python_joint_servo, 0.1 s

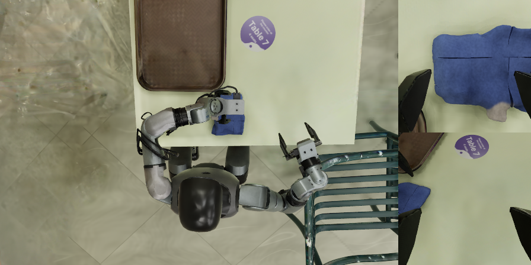R joints 10 -36 -67 -49 16 74 84, 173 -272 195, 73 36 -58, 39 -92 -7, 82. L joints -91 25 -79 6 -68 58 -23, 220 -71 64, -16 -45 -88, -98 -1 18, 81. Camera 439 -4 1361, -23 3 -97, 2 -100 -3
right.servo_j([0.172, -0.634, -1.163, -0.851, 0.275, 1.289, 1.462])
right.gripper.move(0.082)
left.servo_j([-1.587, 0.433, -1.375, 0.107, -1.187, 1.015, -0.407])
left.gripper.move(0.081)

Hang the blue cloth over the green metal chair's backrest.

left.servo_j([-1.594, 0.430, -1.374, 0.109, -1.182, 1.009, -0.409])
left.gripper.move(0.082)
